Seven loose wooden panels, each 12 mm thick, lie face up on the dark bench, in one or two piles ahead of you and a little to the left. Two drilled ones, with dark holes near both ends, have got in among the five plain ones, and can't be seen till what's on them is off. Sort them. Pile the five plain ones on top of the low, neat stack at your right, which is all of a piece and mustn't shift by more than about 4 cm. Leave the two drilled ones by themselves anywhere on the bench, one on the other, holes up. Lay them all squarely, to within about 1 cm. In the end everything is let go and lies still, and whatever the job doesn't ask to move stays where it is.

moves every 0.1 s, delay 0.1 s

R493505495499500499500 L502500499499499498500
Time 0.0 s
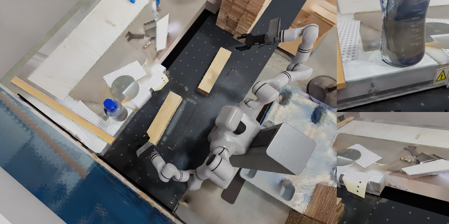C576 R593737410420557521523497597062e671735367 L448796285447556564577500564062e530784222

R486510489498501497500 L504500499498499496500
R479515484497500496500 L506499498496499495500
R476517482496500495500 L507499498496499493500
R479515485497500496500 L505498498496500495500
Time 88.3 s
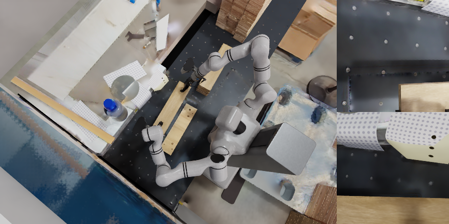C576 R519789362460591492540525588063e594679368 L480790294506598521549479585063e489735233

R496497495 L505496509503501499500
R496497495 L505496509503501499500
R502497500 L510496514503501499500
R508497506 L516496520503502499500
R515496515 L525497528504503499500
R520496520 L531497533504503498500
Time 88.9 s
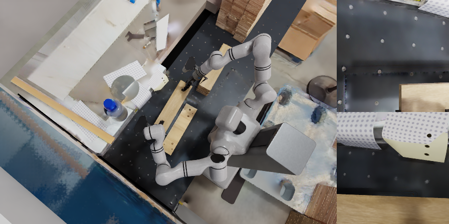C576 R522789364460591492539525589063e597679370 L483790297505597522548479585063e489735235

R519497518 L529497531504503498500e499496515
R519497518 L529497531504503498500e499495516
R522497519 L530495533504502499500
R525498522499501500500 L533495536504503499500
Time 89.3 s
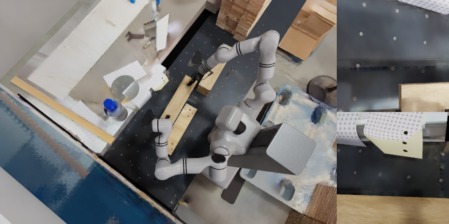C576 R531789374460591492538525589063e607680374 L492790306507597523548477585063e489734240

R515498513 L524496527504503499500
R514497513 L524496526504502498500
R519497516 L528497530503501498500
R524498521 L533496535504503498500
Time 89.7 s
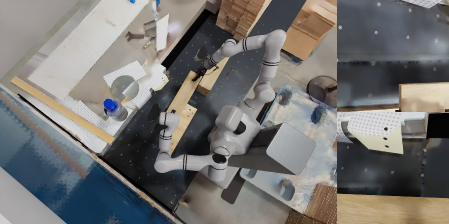C576 R540789382460592492538524589063e615681377 L501790314507597524548476585063e489734248

R515497512 L524496526504503499500
R515498512499502501500 L524496526504502499500
R520498516 L528497530503501498500
R525498521 L534496534504503498500
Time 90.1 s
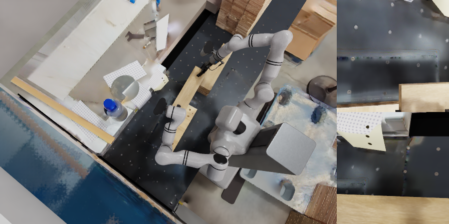C576 R548789390460591493539523589063e622683378 L509790322507597525548475584063e491734256

R515498511 L525496525504502498500
R516499511 L525496525503502498500
R520498514 L528497529503501499500
R526499520 L534496534504502498500
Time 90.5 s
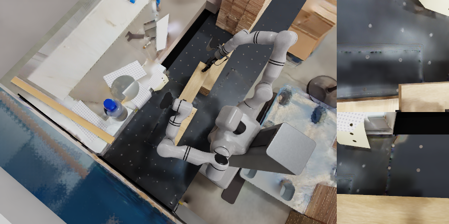C576 R557789399460591494539523589063e628684378 L517790331508596526548473583063e494733265

R516499510 L525497524503502498500
R516499510 L525497523503502498500
R520499513498500500500 L528497527503501498500
R525499519 L534496533503502498500
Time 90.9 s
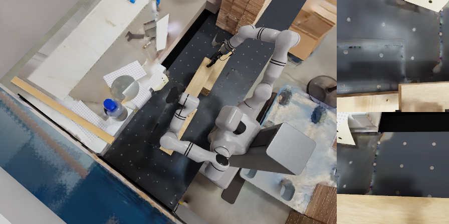C576 R565789407460591494539523589063e630685378 L526790339509596527549472583063e498732273

R516500509 L525496523503501499500
R516500509 L525496523503501498500
R520499512 L528497527503501498500
R525500518 L534497532503502498500
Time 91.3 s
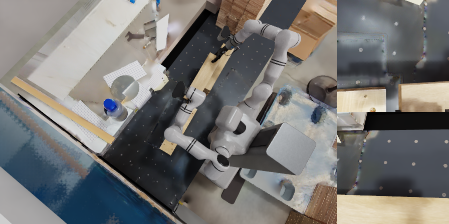C576 R574788416460591495540522589063e631686379 L534789348510595529548470582063e503731281

R516501508 L525497522502502499500
R515502508498501500500 L524497521502501499500
R519501512 L527498526503500498500e522501519
R524501517 L534497531503501498500e526500521
